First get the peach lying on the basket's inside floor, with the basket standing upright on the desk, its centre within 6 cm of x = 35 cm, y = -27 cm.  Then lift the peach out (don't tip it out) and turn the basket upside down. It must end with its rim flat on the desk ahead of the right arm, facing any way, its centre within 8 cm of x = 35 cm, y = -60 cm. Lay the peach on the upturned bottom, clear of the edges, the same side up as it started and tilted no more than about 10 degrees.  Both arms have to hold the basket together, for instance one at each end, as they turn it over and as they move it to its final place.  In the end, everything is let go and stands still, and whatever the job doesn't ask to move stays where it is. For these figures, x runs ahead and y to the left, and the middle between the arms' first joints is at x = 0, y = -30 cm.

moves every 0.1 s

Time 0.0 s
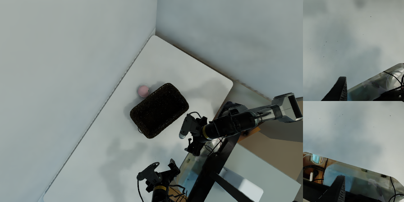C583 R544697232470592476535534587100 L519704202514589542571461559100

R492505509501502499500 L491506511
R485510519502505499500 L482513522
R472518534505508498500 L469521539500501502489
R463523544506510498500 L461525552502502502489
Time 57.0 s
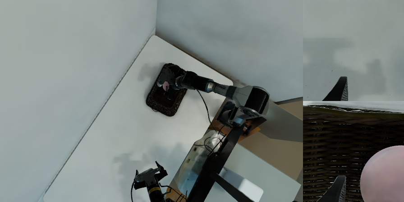C583 R527739300472595512539500592099 L499734195477581555592500538098

R503499500 L497499500502496498500
R503499500 L497499501503496498500
R502498500 L497499501503495498500
R502498500 L497499500502495498500
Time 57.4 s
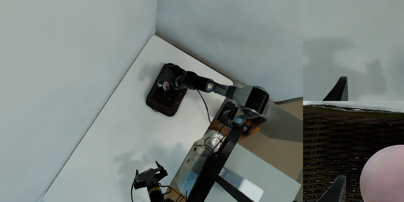C583 R527739300472595512539500592099 L500734195477581555592500538098

R502498500 L497499500502495498500
R502498500 L497499500502495498500
R502498500 L497499500502496498500
R502498500 L497499500502496498500
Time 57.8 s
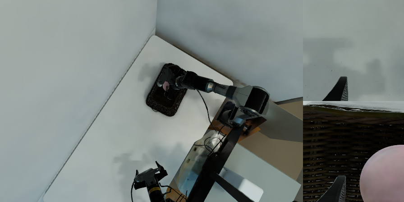C583 R527739301472595512539500592099 L500734195477581555592500539098

R502498500 L497499500502496499500
R502498500 L497499500502495498500
R501498499 L496499500502495498500
R501498499 L497499500502496498500
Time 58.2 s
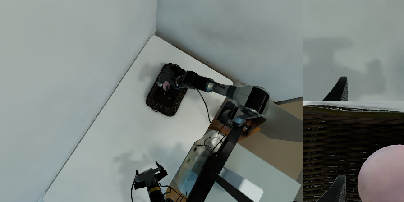C583 R527739301472595511540501592099 L499734195477581555592500539098

R501498499 L497499500502496498500
R501498499 L497499500502496499500
R501498499 L497499500502496498500
L497499500502495498500
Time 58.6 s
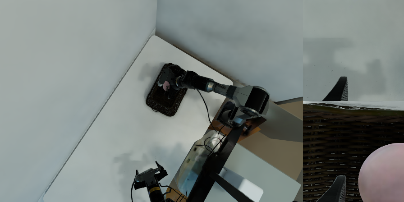C583 R527739301473596511540501592099 L499734195477581555592500538098

L497499500502495498500
L497499500502495498500
L497499500502496498500
L497499500502496498500
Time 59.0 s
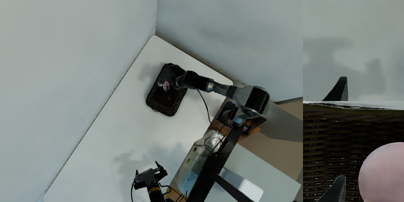C583 R527739300473596511540501592099 L499734195477581555592500539098

L498499500502497499500
L498499501502497499500
L498499501502497499500
R504487498 L497499500502497499500
R508475496 L497499500502497499500
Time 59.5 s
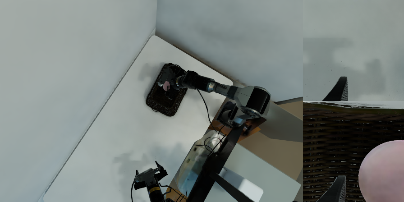C583 R528737300473596511540501592099 L499734195477581555592499540098

R521462490502501504500 L498499500502497499500
R531455485503502507500 L498499501502497499500
R543461480505504510500 L498499501502497499500
R549470477505505511500 L497499500502497499500
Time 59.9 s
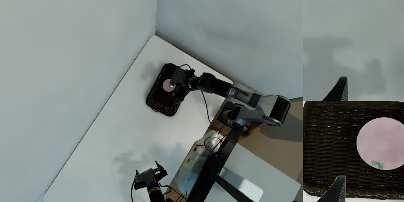C583 R538722295464592516541501591099 L499734195477581555592499540098

R542482480505505510500 L497499500502497499500
R531488486504504509500 L497499501502498499500
R515494494503503506500 L498499501502498499500
R505498499502501503500 L498499501502498499500
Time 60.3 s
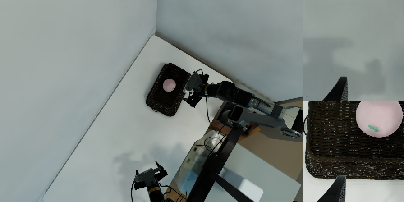C583 R548717290457588520544501590099 L499734195477581555592499539098

R500501502 L498499501502497499500
R499502502 L498499501502497499500
R499502502 L498499501502497499500
R499502502 L497499500502497499500
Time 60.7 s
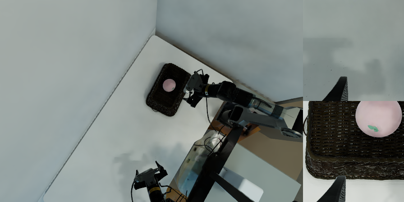C583 R549717290457588520544501590099 L499734195477581555592499540098

R499502502 L497499500502497499500
R499502502 L497499500502497499500
R499502502 L497499501502497499500
R499502502 L498499501502497499500
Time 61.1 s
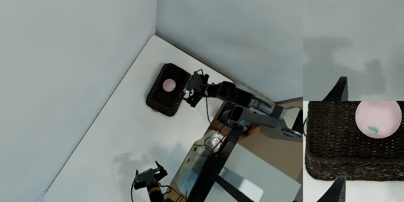C583 R548717290456587520544501590099 L499734195477581555592499540098

R500501501 L498499501502497499500
L497499501502497500500
L497499500502497499500
L497499500502497499500
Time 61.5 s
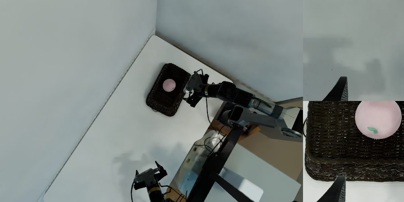C583 R548717290456587521544501590099 L499734195477581555592499540098

L498499501
L498499501
L498499501502498499500
L498499501
L498499501502498499500
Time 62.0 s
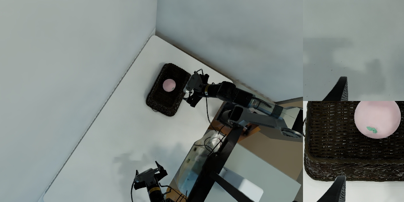C583 R548717290456587521544501590099 L499734195477581555592499539098

L498499501502497499500
L498499501502497499500
L498499501502497499500
L497499500502497499500
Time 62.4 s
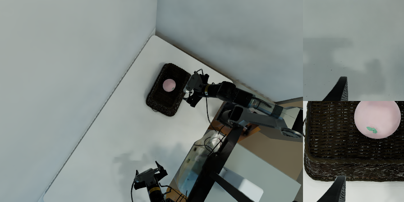C583 R548717290456587521544501590099 L499734195477581555592499540098

L497499500502497499500
L497499501502497499500
L498499501502497499500
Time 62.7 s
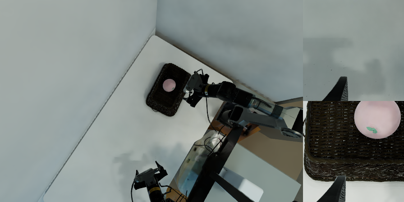C583 R548717290456587521544501590099 L499734195477581555592499540098

done
